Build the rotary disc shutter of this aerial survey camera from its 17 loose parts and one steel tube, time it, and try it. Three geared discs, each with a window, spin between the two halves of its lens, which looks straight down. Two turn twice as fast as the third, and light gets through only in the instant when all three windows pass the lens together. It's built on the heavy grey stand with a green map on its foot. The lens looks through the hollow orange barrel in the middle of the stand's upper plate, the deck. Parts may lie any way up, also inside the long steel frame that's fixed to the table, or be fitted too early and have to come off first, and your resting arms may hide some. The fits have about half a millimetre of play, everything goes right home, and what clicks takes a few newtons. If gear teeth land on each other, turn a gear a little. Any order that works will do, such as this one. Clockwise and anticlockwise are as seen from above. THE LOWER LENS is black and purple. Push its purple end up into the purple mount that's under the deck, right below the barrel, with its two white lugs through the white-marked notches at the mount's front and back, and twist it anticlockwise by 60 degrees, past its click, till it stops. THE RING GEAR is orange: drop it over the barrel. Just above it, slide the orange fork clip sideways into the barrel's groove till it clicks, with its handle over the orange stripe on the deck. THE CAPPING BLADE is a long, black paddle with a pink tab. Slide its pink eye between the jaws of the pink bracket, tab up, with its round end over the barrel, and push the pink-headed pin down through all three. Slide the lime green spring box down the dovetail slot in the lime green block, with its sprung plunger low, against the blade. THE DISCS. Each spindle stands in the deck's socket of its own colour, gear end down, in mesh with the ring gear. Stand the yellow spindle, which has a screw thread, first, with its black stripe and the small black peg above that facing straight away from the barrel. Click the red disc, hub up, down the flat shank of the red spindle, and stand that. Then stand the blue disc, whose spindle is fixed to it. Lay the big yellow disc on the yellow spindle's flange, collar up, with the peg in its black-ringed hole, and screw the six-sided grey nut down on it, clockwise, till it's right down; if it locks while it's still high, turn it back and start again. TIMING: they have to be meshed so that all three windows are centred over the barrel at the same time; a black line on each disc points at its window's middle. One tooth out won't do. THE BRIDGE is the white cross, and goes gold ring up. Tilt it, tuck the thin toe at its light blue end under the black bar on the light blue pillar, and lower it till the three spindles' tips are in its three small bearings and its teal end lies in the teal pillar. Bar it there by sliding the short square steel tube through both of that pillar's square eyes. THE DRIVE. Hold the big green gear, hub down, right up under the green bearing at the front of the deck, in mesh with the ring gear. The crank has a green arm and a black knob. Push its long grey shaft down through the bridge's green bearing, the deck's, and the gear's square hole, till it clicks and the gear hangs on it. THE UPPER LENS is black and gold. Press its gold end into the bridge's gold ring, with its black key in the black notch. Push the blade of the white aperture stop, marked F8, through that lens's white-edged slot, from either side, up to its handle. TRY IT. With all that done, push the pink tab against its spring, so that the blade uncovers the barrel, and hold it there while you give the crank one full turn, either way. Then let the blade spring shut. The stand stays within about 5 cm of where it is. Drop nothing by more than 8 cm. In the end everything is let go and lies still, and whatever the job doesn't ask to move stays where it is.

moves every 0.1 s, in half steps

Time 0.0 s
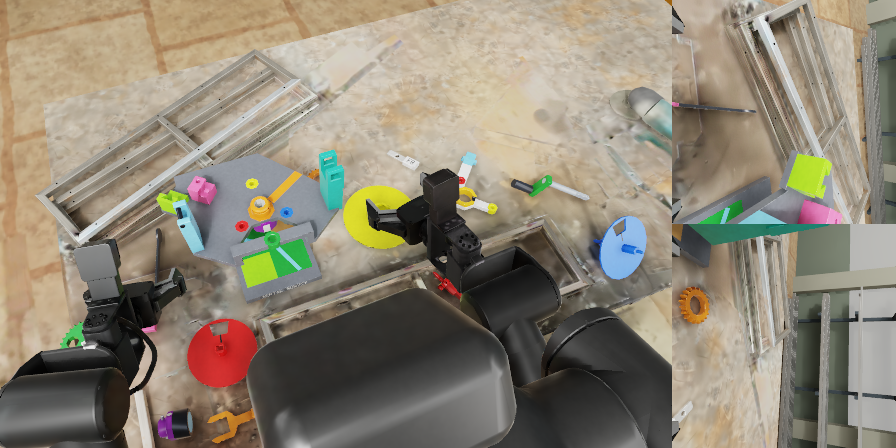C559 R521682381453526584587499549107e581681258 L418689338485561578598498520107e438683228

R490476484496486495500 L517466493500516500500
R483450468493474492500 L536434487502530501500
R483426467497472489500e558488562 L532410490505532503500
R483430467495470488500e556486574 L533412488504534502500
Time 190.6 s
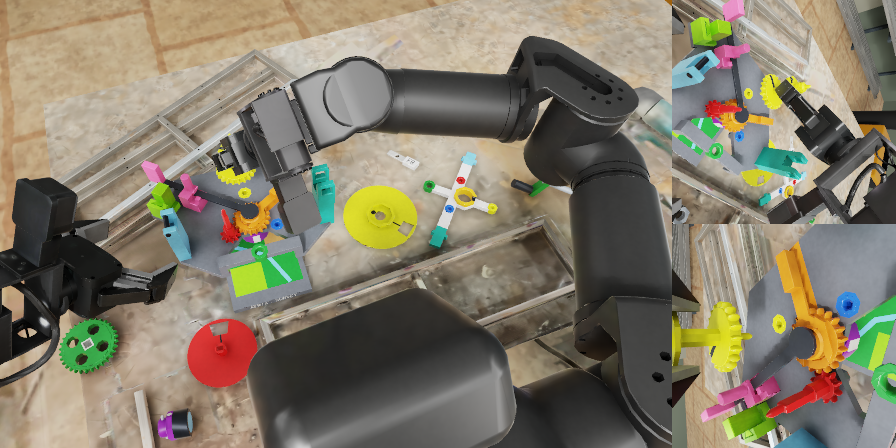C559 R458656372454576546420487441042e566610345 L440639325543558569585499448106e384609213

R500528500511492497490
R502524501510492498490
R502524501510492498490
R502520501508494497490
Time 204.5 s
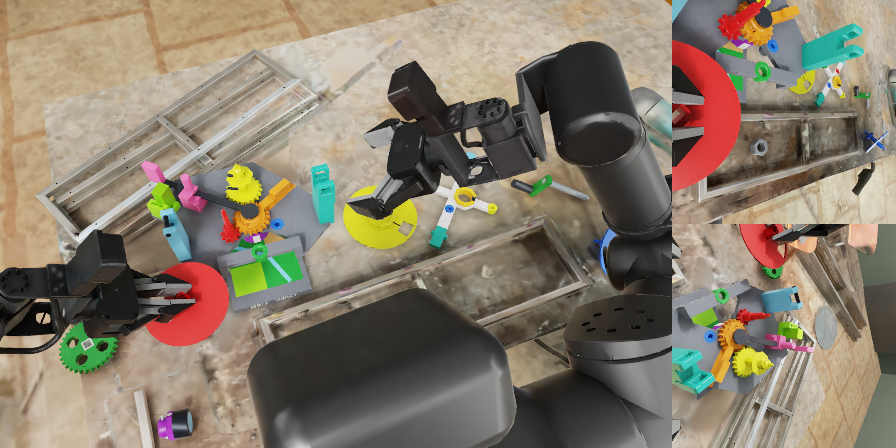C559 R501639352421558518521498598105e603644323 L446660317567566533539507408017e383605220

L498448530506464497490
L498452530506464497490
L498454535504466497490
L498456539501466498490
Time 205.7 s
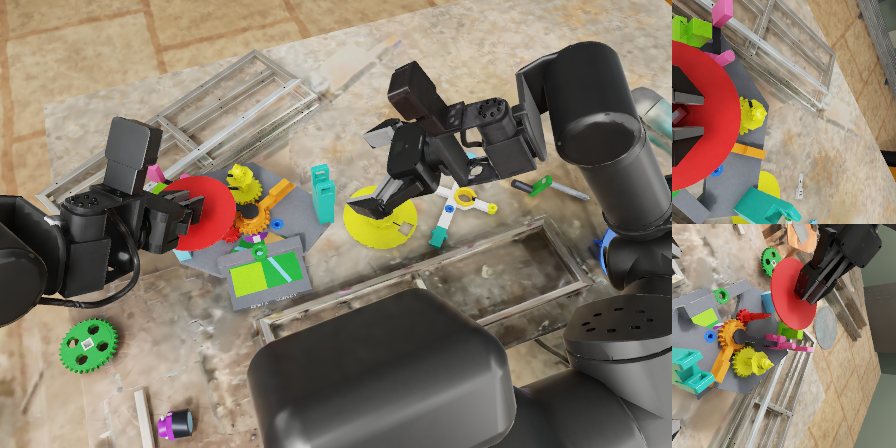C559 R501639352421558518521498598105e603644323 L448648347523569569594502466017e389581244

L522522527494480499490
L521518520497486501490
L519516516498486499490
L520514510496490498490
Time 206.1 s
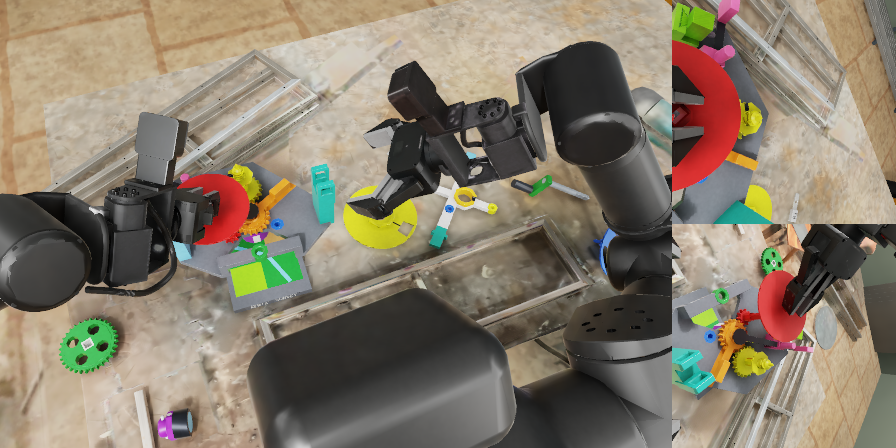C559 R501639352421558518521498598105e603644323 L451651351515571569597502477017e393580254

L516512508498492499490
L511508510500492500490
L512508506498494499490
L512508506498494499490
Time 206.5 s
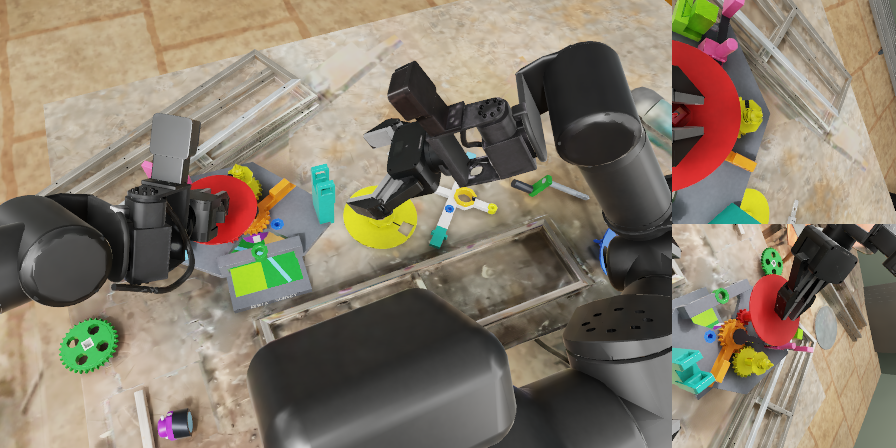C559 R501639352421558518521498598105e603644323 L454654353511571569598501483017e394579258

L512508508498494499490
L508506506
L504500505
L503498504
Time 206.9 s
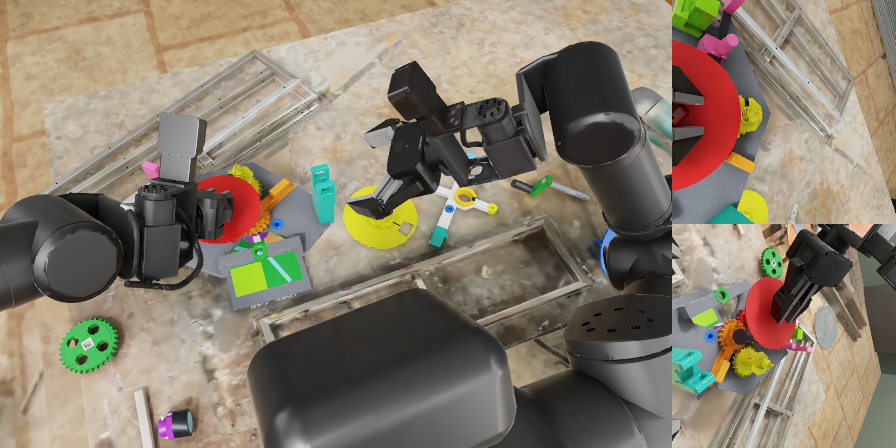C559 R501639352421558518521498598105e603644323 L455655354510572569599501484017e395579260

hold
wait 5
L500504500500498500490
L501506503
L502512501
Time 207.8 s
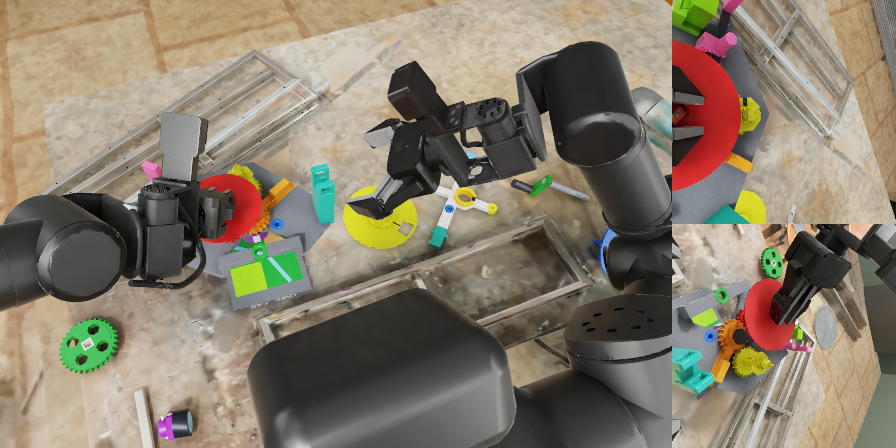C559 R501639352421558518521498598105e603644323 L455655354510572569599501485017e396580261

L500514500
L498514499
L499516497
L499516497
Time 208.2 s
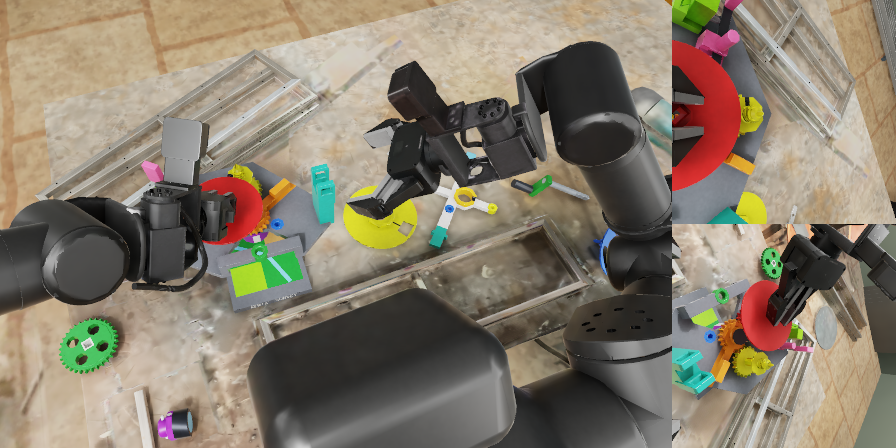C559 R501639352421558518521498598105e603644323 L455657355510571569599501486017e396581262

L499516497
L501516498
L501518498
L499518497
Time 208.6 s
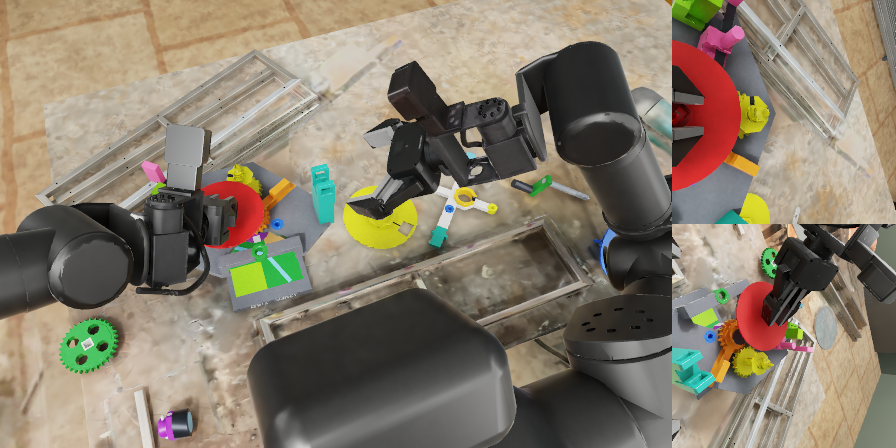C559 R501639352421558518521498598105e603644323 L455660355510571569599501486017e396582263

L499518497
L501512498
L501506498
hold
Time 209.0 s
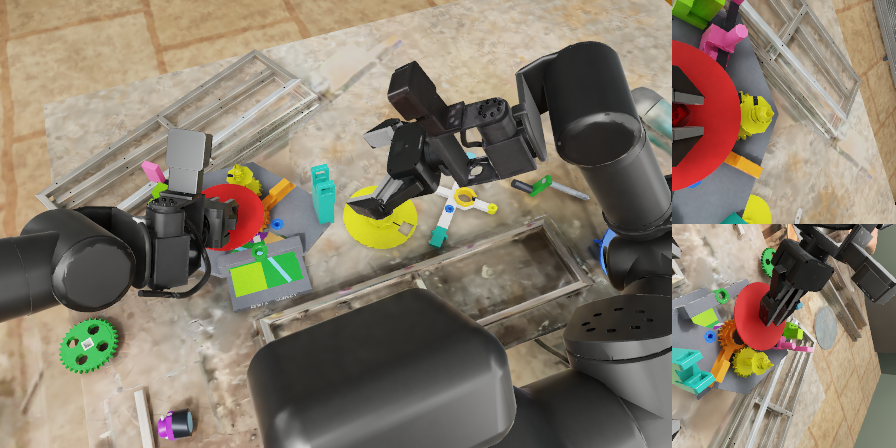C559 R501639352421558518521498598105e603644323 L455662355509571569599501486017e395583264

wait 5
L499510497
L499516497498498499490
L499520497
L500516500499500497490
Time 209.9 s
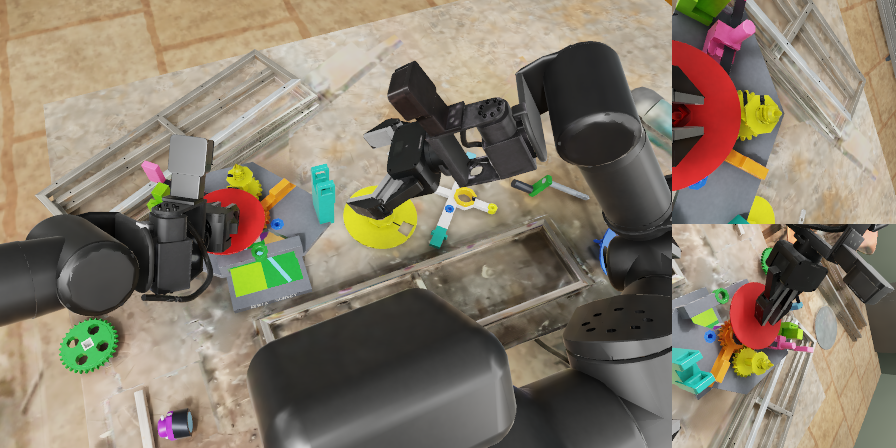C559 R501639352421558518521498598105e603644323 L455665354510572569599500486017e395584264

L498516499
L497514501
L497510501
L497510501
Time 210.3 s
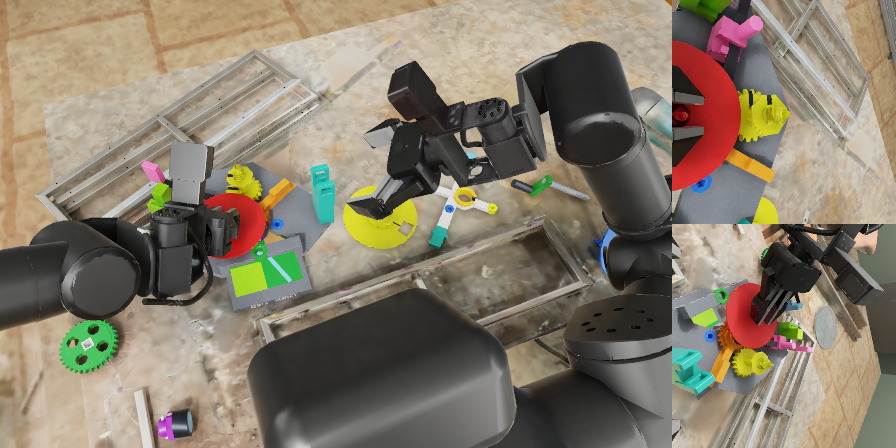C559 R501639352421558518521498598105e603644323 L455668354510572569599500486017e395586265

L499512502501500498490
L499510502
L498506499
L499504497
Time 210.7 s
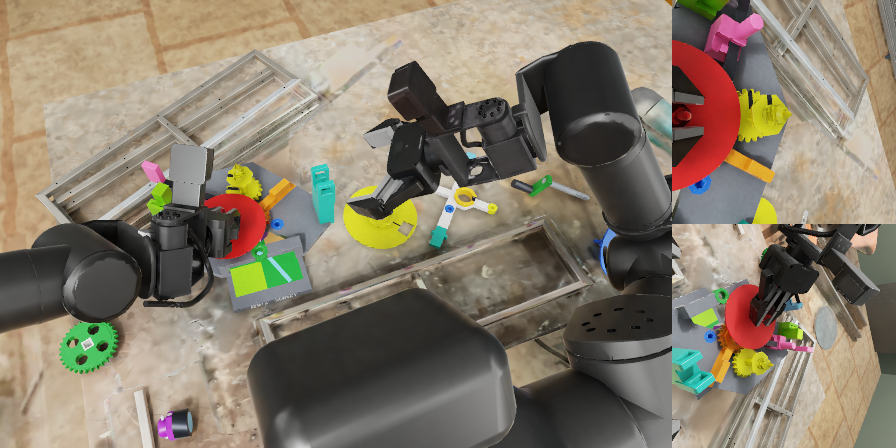C559 R501639352421558518521498598105e603644323 L455669355511571569599499486017e395587265

L499504497
L499504497
L499504497
L499504497
L498504499
L498504499
L499504497
L499504497
L499504497
L499504497
L499504497
L498496499
L499488497
L498480499
L499472502
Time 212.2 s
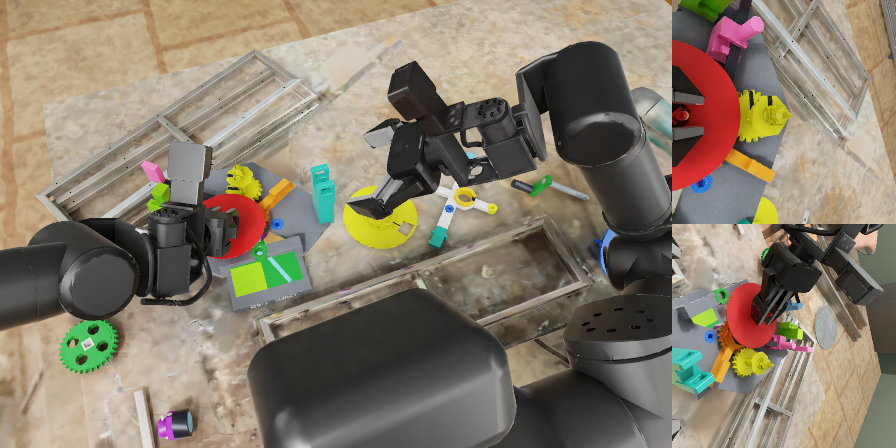C559 R501639352421558518521498598105e603644323 L454667354511572568599499486017e395586264

L502480501503514499490
L503488499503528499490
L500494500501532498490
L500494500500532500490
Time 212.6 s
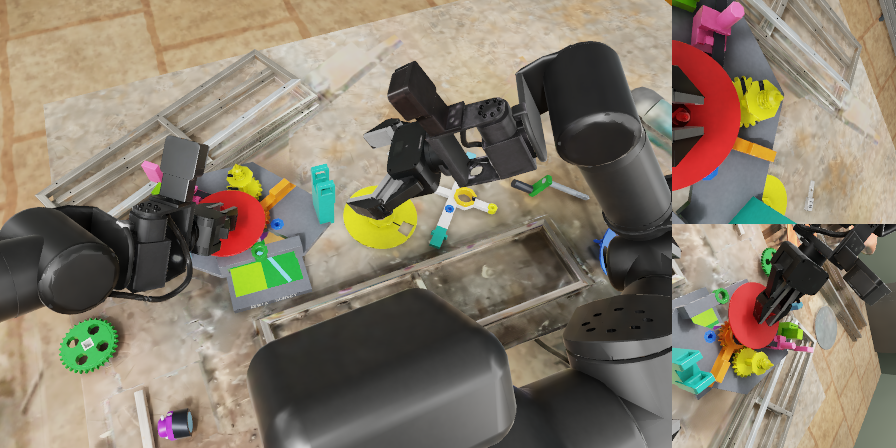C559 R501639352421558518521498598105e603644323 L455666354525571566594498466017e394584261

L500496500500532500490
L500496500500532500490
L500496500500532500490
L500496500500532500490
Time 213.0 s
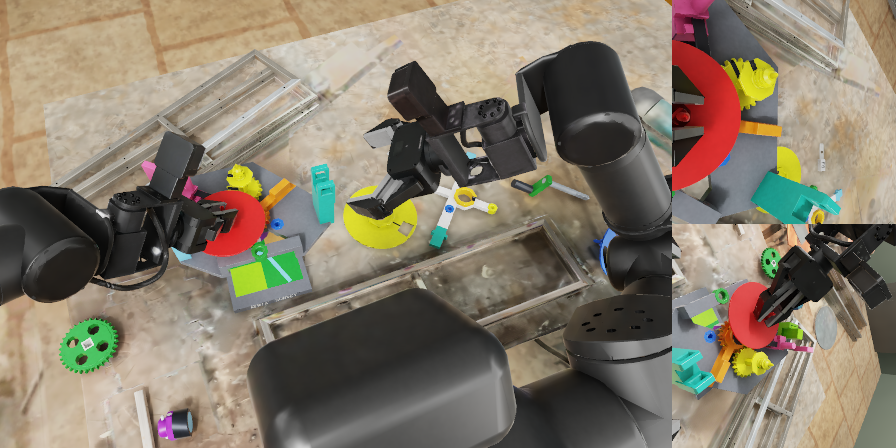C559 R501639352421558518521498598105e603644323 L455666354540571557583498444017e394584260

L500496500500532500490
L500496500500532500490
L500502500500518500490
L499508502
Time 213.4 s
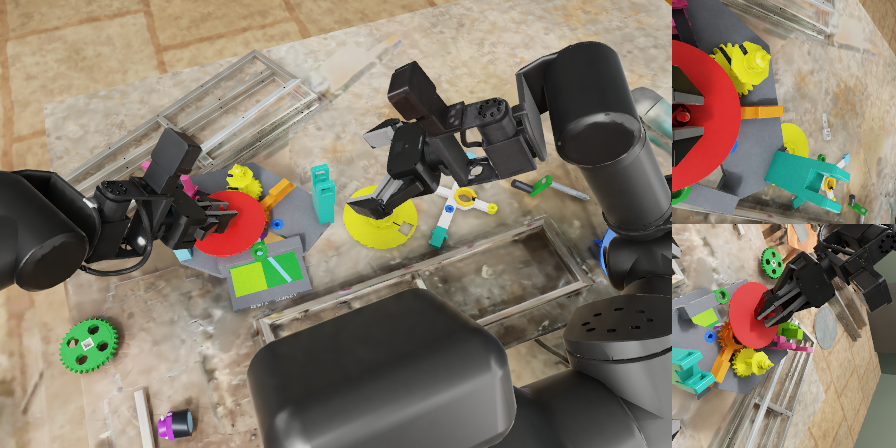C559 R501639352421558518521498598105e603644323 L455666354549572549572498431017e394584261

L500510500
L500510500e496514500
L500510500
L500510500
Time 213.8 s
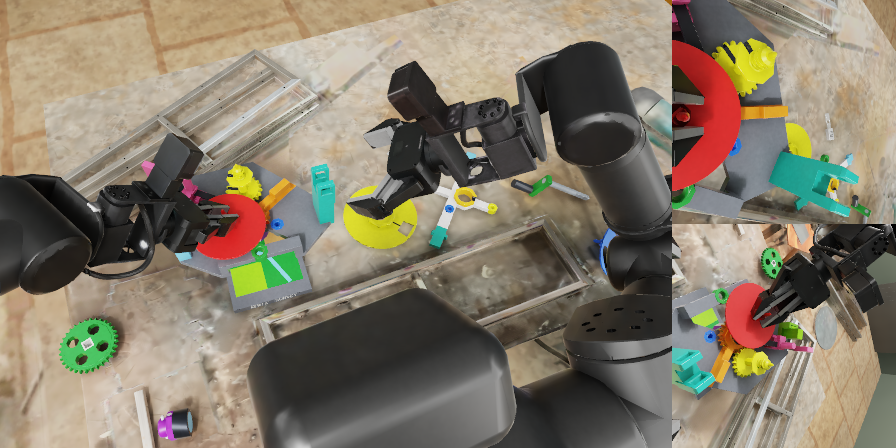C559 R501639352421558518521498598105e603644323 L455668354549572549572499430017e393586262

L500506500
hold
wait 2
L500500500500500500516
L500500500500500500516
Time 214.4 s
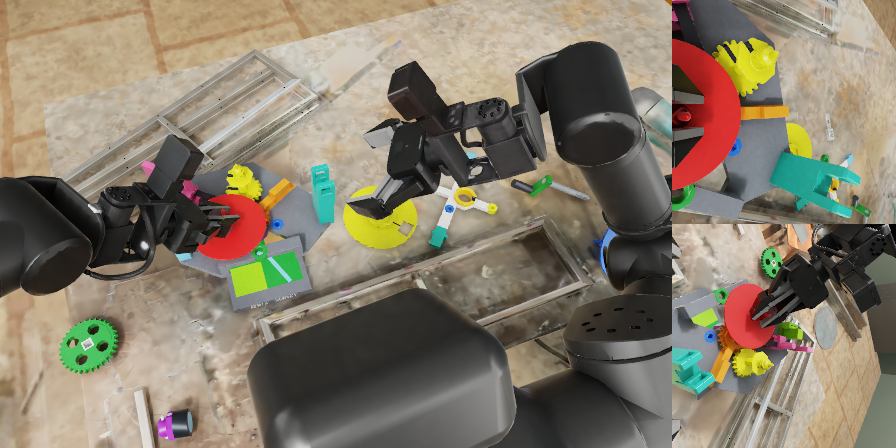C559 R501639352421558518521498598105e603644323 L456669354550571549572498430023e393586262

L500500500500500500513
hold
hold
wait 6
R527510500498506504495 L493488492
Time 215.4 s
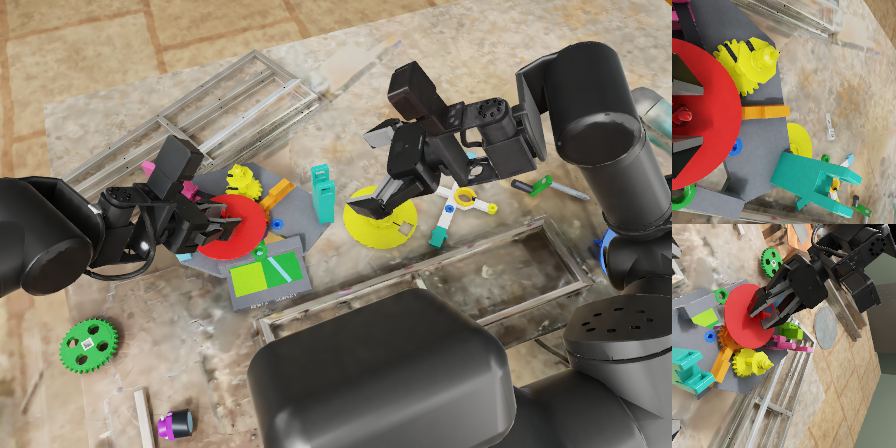C559 R502639352420558518521499598105e604645322 L455669353549571549572498430032e393586261

R556520500496514507495 L485478485
R571526503496518507500e581510409 L481474484
R545518501498512504500e568488434 L488484489
R547524500499512502494 L489484487
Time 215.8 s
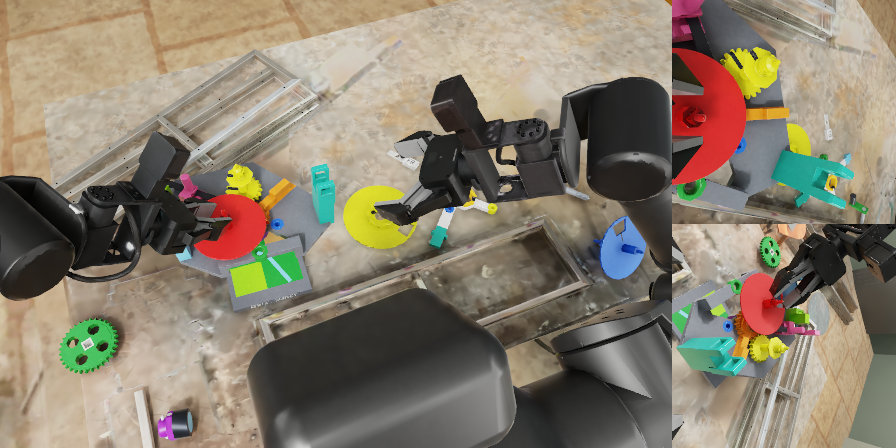C559 R512642353420554525531501595101e616646308 L452664351549571550572499431032e391585256

R561526500497514505494 L486480484
R572528501496518507500e537526398 L482476482
R545520501497512505500e538498427 L490484488
R546526499496510503495 L490476477504494497533
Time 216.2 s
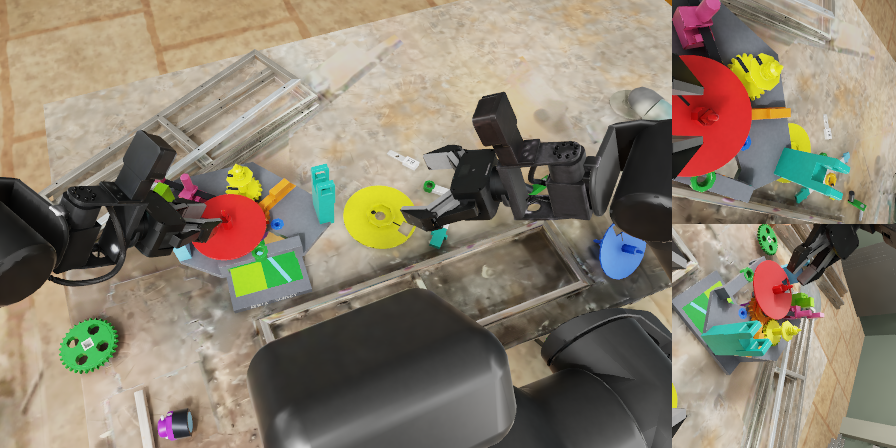C559 R523646353420551531539504592095e621651292 L450660347549571550572499431037e390584250

R559526499498514504495 L484462460507490495533
R570528500496518507500 L479452453508486493522
R546520499497510505500e514502430 L488470471505492494506
R545520501498510504494e513494432 L491468470505492494533
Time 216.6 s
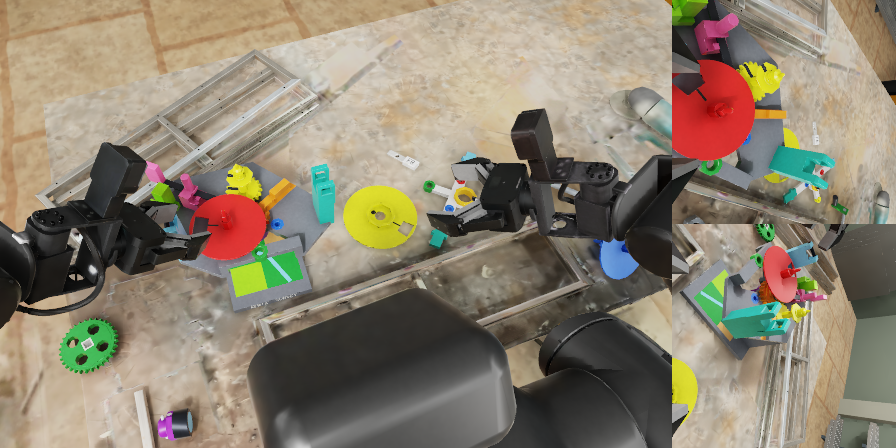C559 R534650353421548538546507588090e622655276 L446653340548567557577499437069e386588236

R559528499496512503494 L485460459507488495532
R568530499496516507500 L484450453510488494522
R543520500498512504500 L490468472507494495506
R544522498496510503495 L490468472507492495511
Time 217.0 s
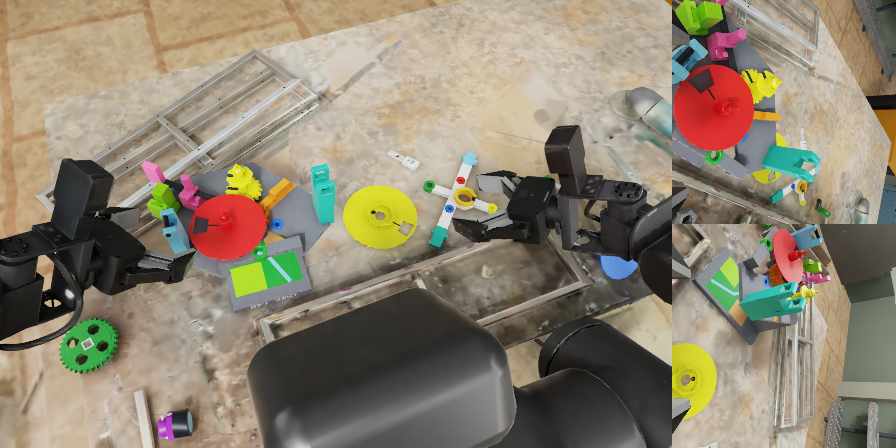C559 R545655353423546543553509584085e621656261 L443646332546562564582499442098e384597223

R558524501497512505495 L484462460507488495510
R573532502496518507500 L485448456510486494507
R546520502497512505500 L491462473507492495500
R545522501498510504495 L499480493
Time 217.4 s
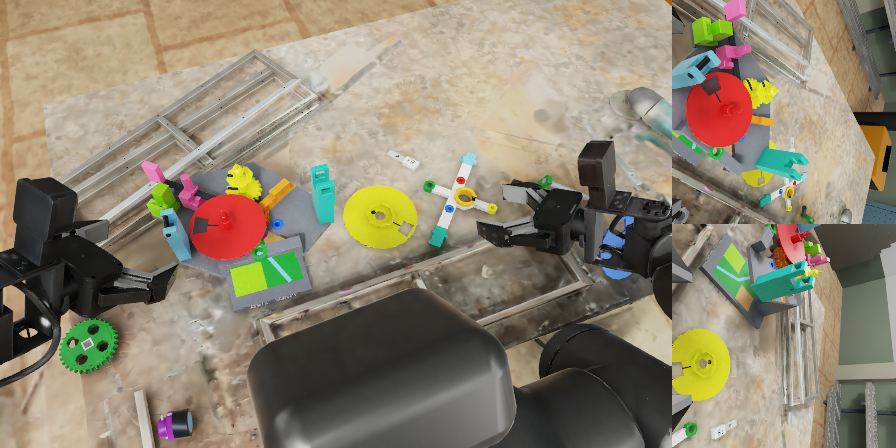C559 R554659353425544549559513580081e619655251 L440639326543558569586499448107e384609213

R558524501497512505495
R572532501495516506500
R546520502498512504500
R546522502498512504494
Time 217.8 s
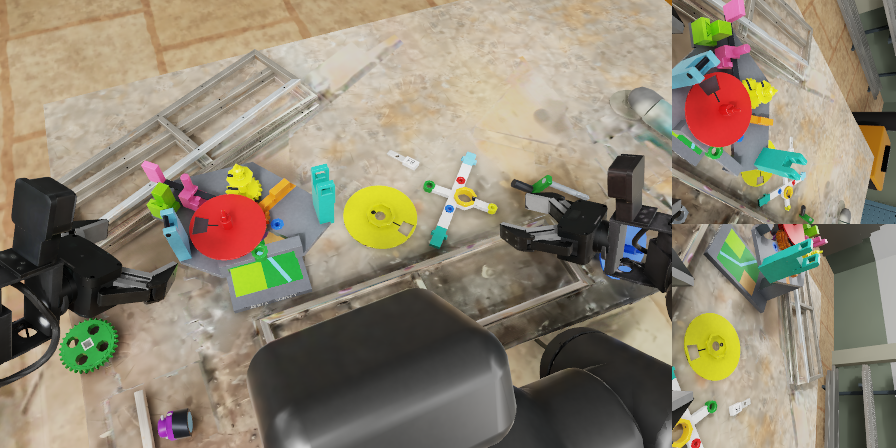C559 R566664354427542554565516575076e616655242 L440639326543558570586499448107e384609213

R560524502499512506494
R572532501496516507500
R546522502498512504500
R545520501498508499495
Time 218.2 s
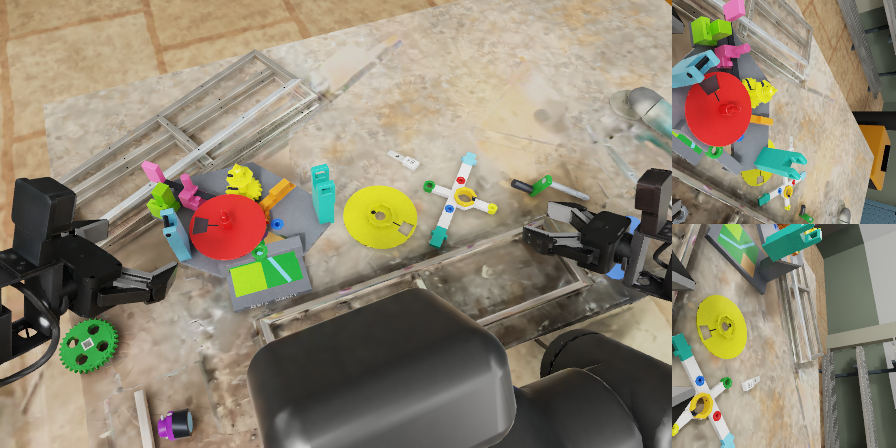C559 R577668354430540560570519569071e613655237 L440639325543558569586499448107e384609213

R559526499497506496495
R572532499496508495500
R546520502496506498500
R545520501497504496494
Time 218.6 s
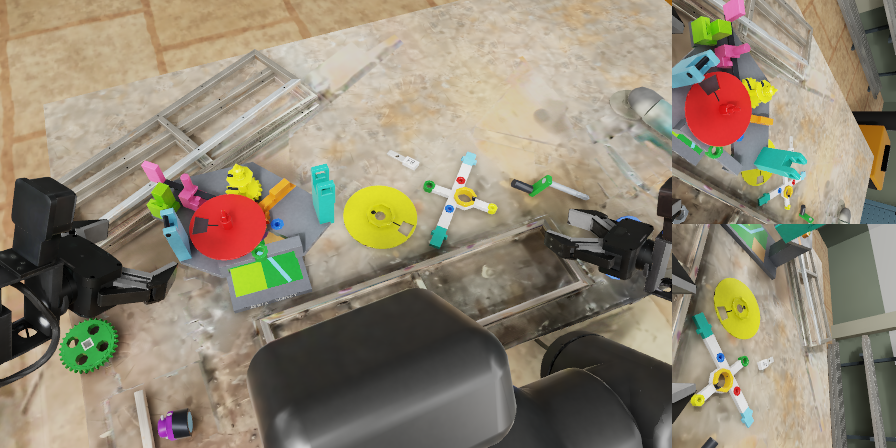C559 R587673354433543561573518566066e614653236 L440639325543558569586499448107e384609213

R558526501497504492494
R572534501496506491500
R545520501498504495500
R545520501497504494494
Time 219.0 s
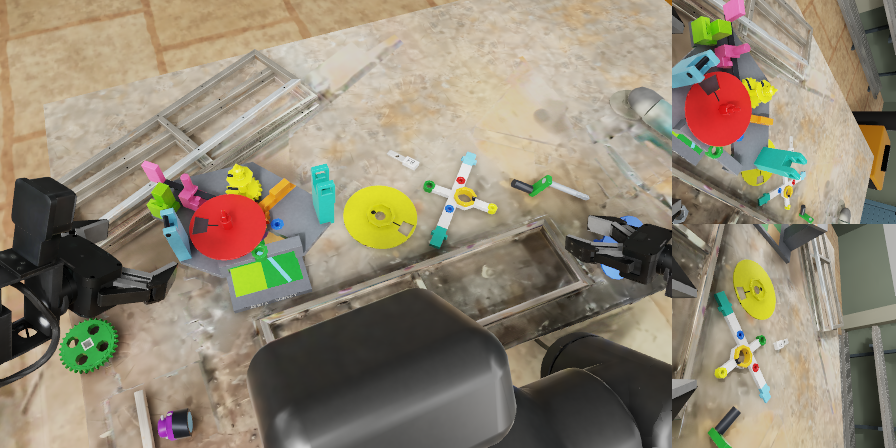C559 R598678354437547562575516564061e616651237 L440639325543558569586499448107e384609213

R559526499496504491494e514484503
R570532500496504491500
R546522499497504494500
R545522501497504494494
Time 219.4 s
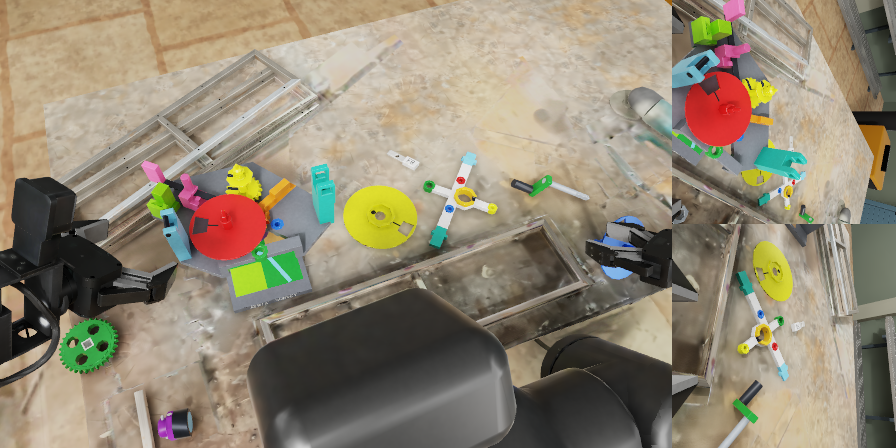C559 R609683354441552562577513562056e618649238 L440639325543558569586499448107e384609213

R558528501497504489494
R568534499497506489500
R542520497497504494500
R544522498497504494500
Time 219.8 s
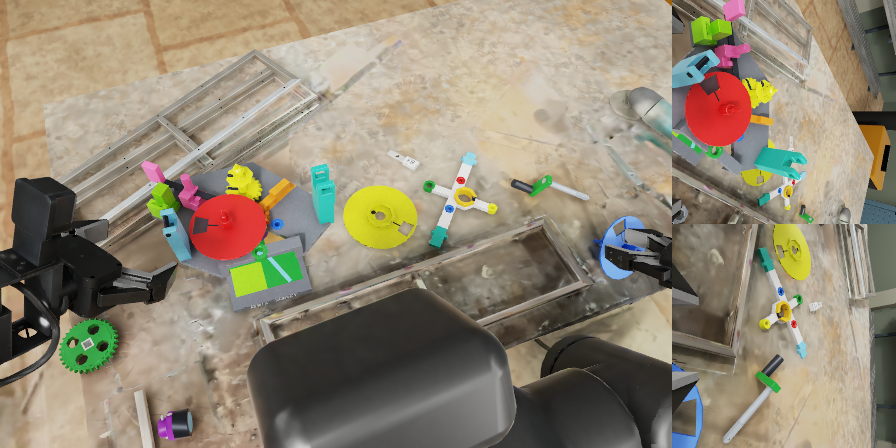C559 R620688354447557563580509560051e620648239 L440639325543558569586499448107e384609213

R558528501497504489500
R564532499495506488500
R540522501497504494500
R534518500497504494500
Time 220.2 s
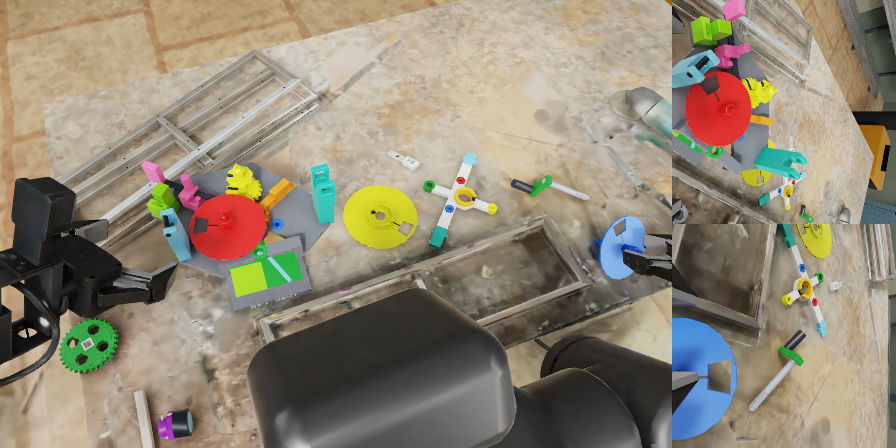C559 R630693354453562563582505557051e621647242 L440639325543558569586499448107e384609213

R534518500496504491500
R531516500497504492500
R525516499497502494500
R522514500497502494500
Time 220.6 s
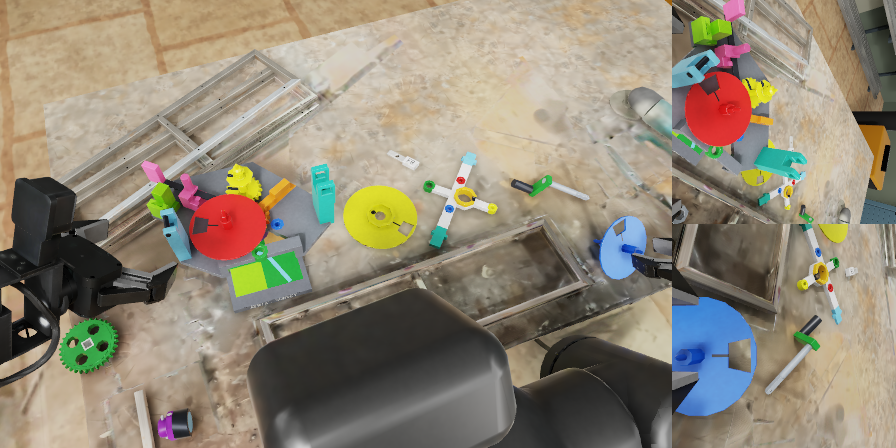C559 R635696354457566562583502555051e623646243 L440639325543558569586499448107e384609213

R518510500
R516508499499502497500
R514508498497502496500
R513508500498502495500
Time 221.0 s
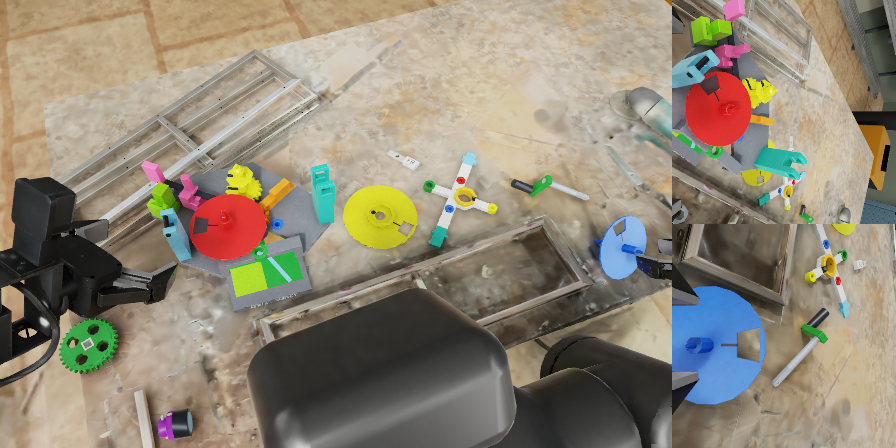C559 R638698354459567562584500555051e623646244 L440639325543558569586499448107e384609213

R516510499
R510508498
R504502500
hold
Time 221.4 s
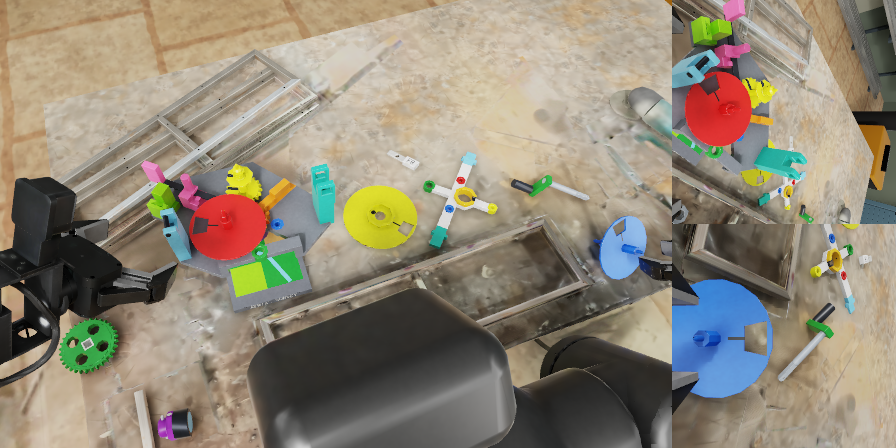C559 R640699354460568562584500554051e623646244 L440639325543558569586499448107e384609213

hold
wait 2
R494514512501502498484
R486524522501500498484
R485518515500500500489
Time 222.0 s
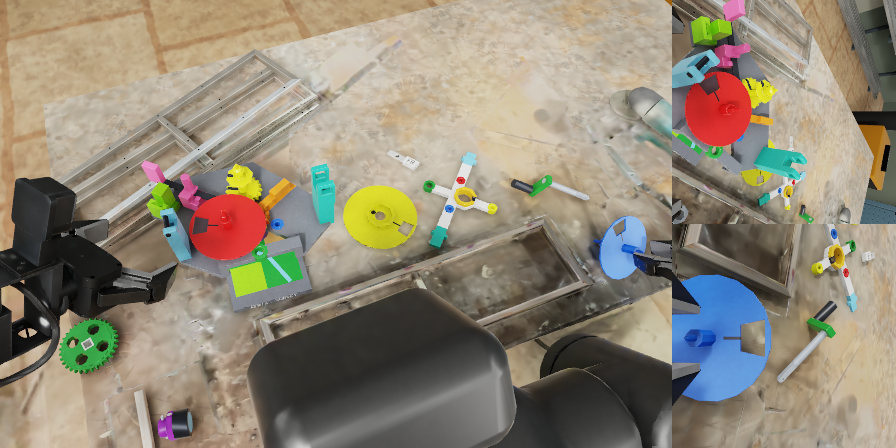C559 R638701357461568562584499554037e623647246 L440639325543558569586499448107e384609213

R490514515
R490516515
R492514512
R495512509
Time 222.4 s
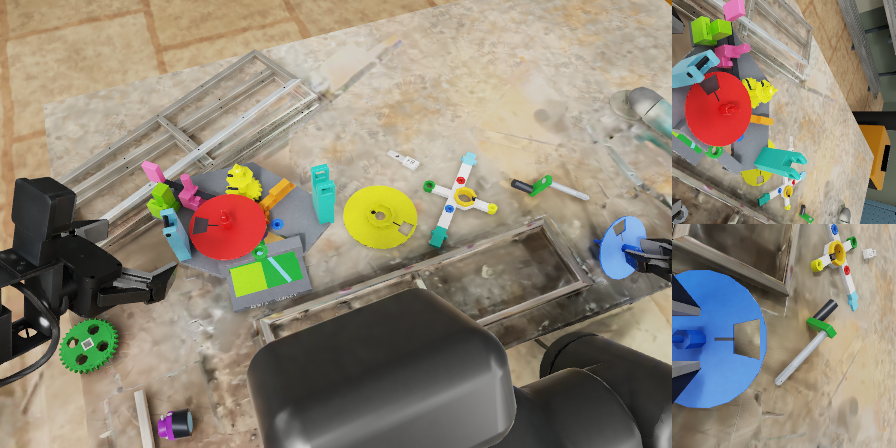C559 R637704359461568562584499554035e623648248 L440639325543558569586499448107e384609213

R494512511
R494510511
R494510511
R496506507
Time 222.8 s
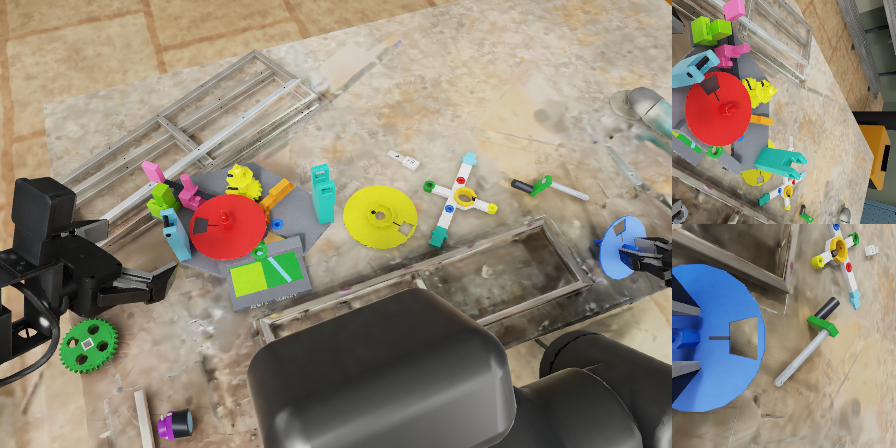C559 R636706361461568562584499554035e623649249 L440639325543558569586499448107e384609213

R497506505
R497506505
R497504505500500500465
R499502502500500500465
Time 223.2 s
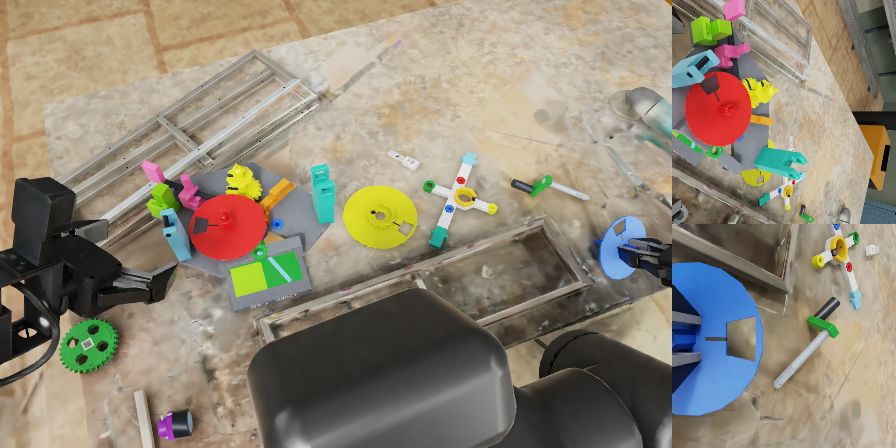C559 R635707362461568562584499554019e623650250 L440639325543558569586499448107e384609213

R502500501500500500478
R500500500500500500486
R500500500500500500486
R500500500500500500486
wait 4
R500476500
R500450500
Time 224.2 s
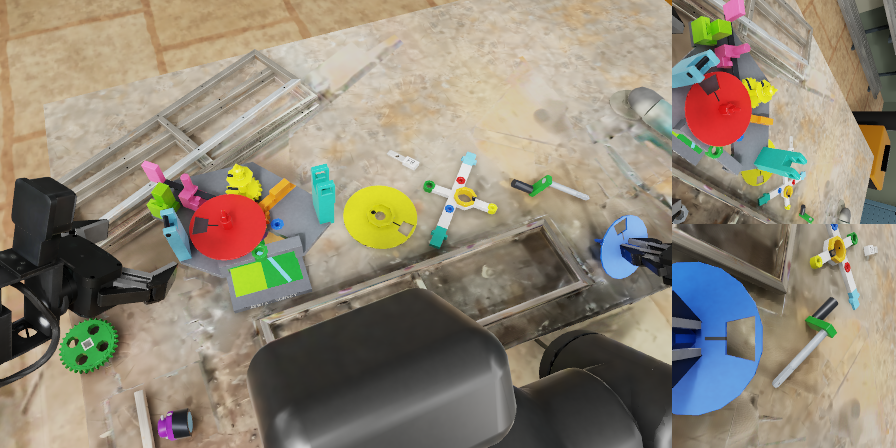C559 R635704362461568562584499554015e624649250 L440639325543558569585499448107e384609213

R487446525505490496490
R473456547509480491490
R464462556511478492490
R479478536506486497490
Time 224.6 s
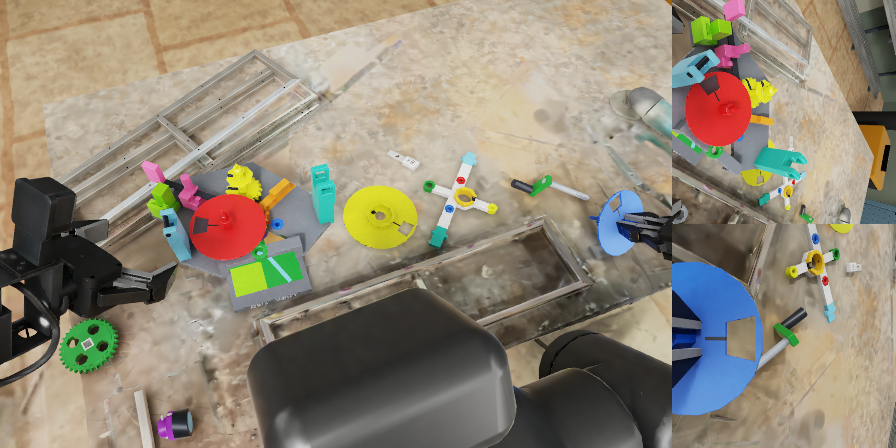C559 R630695370457567561577493563015e626646255 L440639325543558569585499448107e384609213

R476478533507486495490
R467472542508482493490
R457462552510478494490
R473476535507486495490
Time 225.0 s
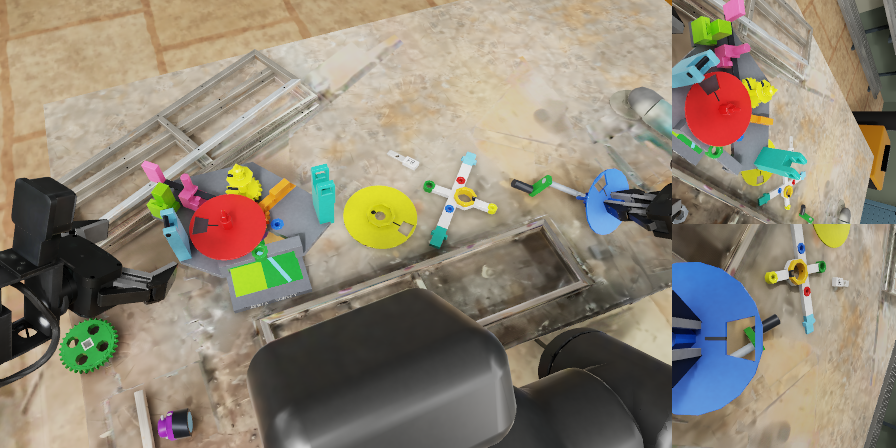C559 R624690378453566559569486571015e629645262 L440639325543558569585499448107e384609213

R471478530507486495490
R460472538507480495490
R451462547508476493490
R471476530507486495490
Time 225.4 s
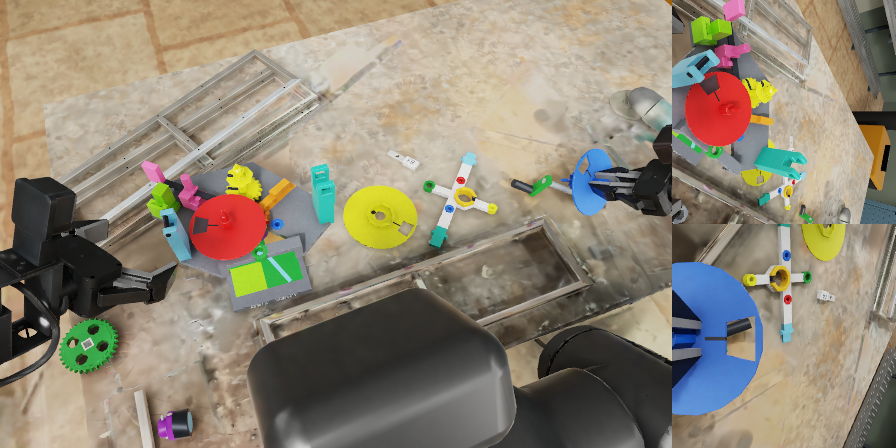C559 R616684385448565556558479579015e630643269 L440639325543558569585499448107e384609213

R468480526507486495490
R458476532507482495490
R448464540508476493490
R469478525505486496490
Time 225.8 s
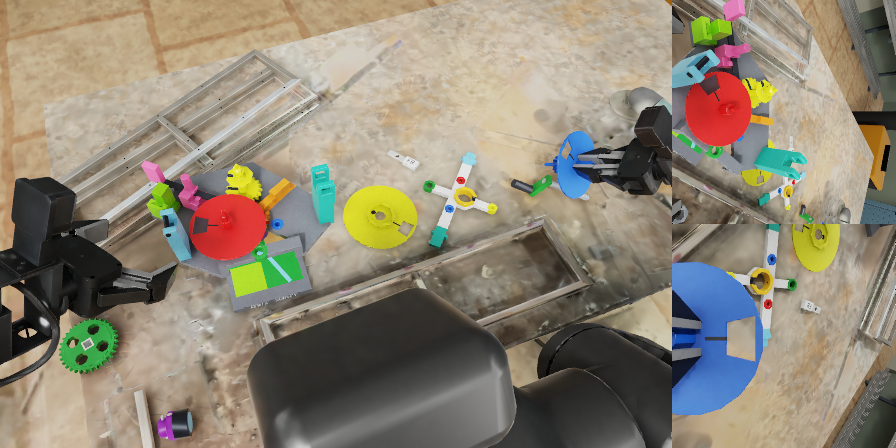C559 R608680391444564552547473584015e631640276 L440639325543558569585499448107e384609213

R467478521507486495490
R452474527508480493490
R442466533510476494490
R441466530508476493490
